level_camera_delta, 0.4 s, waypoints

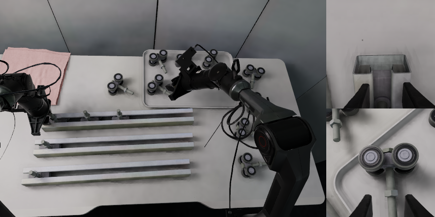R 96 743 440, -54 78 31, 60 10 79, 28. L -325 789 315, 0 100 0, -9 0 100, 30. Camera 843, 8 90 42, 100 -9 0

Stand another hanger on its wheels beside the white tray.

R488545509501500500501 L500514494497501500501
